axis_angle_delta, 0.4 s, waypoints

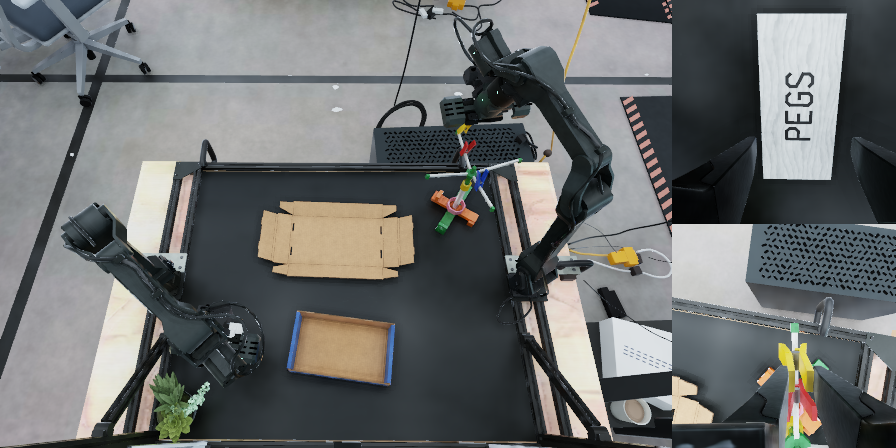R 317 -290 285, 33 8 -94, 18 -98 -2, 13. L -166 284 51, 1 1 -100, -11 -99 -1, 52. Camera -294 19 1025, 42 0 -91, 1 -100 0

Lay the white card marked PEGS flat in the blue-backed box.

right position: 0.0 0.0 0.0; gripper: 1.1
left position: 0.0 -0.1 -4.0; rotation: 0.17 -0.17 -0.97 0.1; gripper: 6.8
